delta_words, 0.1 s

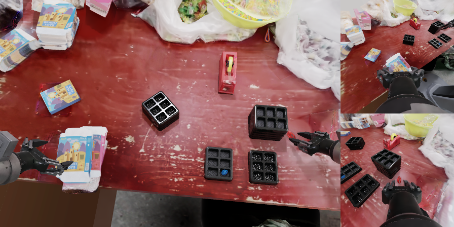R 437 988 397, -34 76 55, 85 -1 53, 37. L -320 844 293, 33 82 47, 81 1 -58, 102. Camera 1010, 0 90 44, 100 0 0

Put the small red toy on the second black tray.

R left 2 down 6 away 2 cw 1 open 1 L open 1
